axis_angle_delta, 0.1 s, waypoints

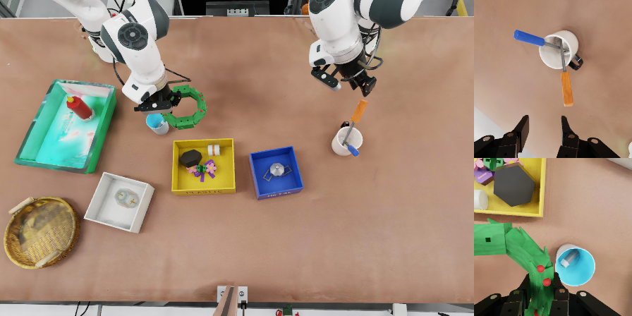R 381 -229 161, 2 -3 -100, 14 -99 3, 29. L 384 393 291, 11 52 -85, -78 -48 -40, 41. Camera 860 33 1039, -32 -1 -95, 0 100 -1

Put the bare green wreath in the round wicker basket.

right position: 2.4 -2.7 2.5; rotation: 0.13 0.01 -0.99 8.2; gripper: 0.0
left position: 0.1 -0.1 -0.1; rotation: 0.13 -0.93 -0.34 0.7; gripper: 4.2
